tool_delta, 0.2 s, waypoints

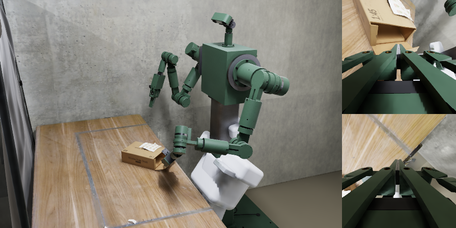R -133 741 2206, -29 95 -10, 44 23 87, 0. L -23 845 1602, -17 56 81, 74 -47 48, 0. Camera 897, 0 34 94, 100 0 0

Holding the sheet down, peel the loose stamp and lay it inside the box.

R499500500500500508500 L519508494499500501500
